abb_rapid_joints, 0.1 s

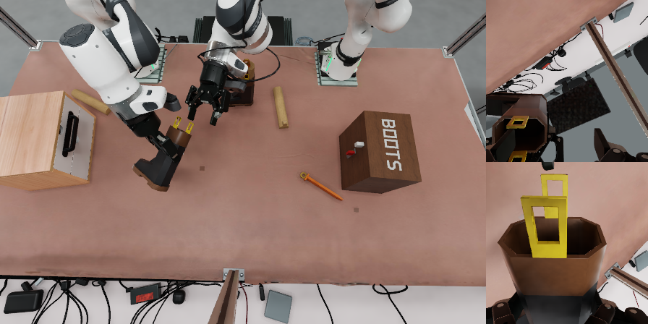R joints -5 9 34 -113 -4 144 -112, 607 -197 321, 33 25 -91, 55 74 40, 75. L joints -46 23 -13 -98 99 139 92, 521 -100 370, 90 -27 -35, 40 82 40, 89. Camera 836 32 936, -32 -1 -95, -2 100 0
T_ROB_R: MoveAbsJ [-5.3,9.0,34.4,-112.7,-3.6,144.3,-112.4], vmax, fine, tool0;
T_ROB_R: g_MoveTo 75.4;
T_ROB_L: MoveAbsJ [-45.9,22.7,-13.0,-98.4,99.3,139.0,91.7], vmax, fine, tool0;
T_ROB_L: g_MoveTo 88.8;

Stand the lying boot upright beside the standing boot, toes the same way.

T_ROB_R: MoveAbsJ [-6.0,12.2,34.8,-109.9,-2.2,147.3,-117.3], vmax, fine, tool0;
T_ROB_R: g_MoveTo 35.6;
T_ROB_L: MoveAbsJ [-46.8,25.1,-13.0,-94.9,100.9,139.2,94.4], vmax, fine, tool0;
T_ROB_L: g_MoveTo 88.5;
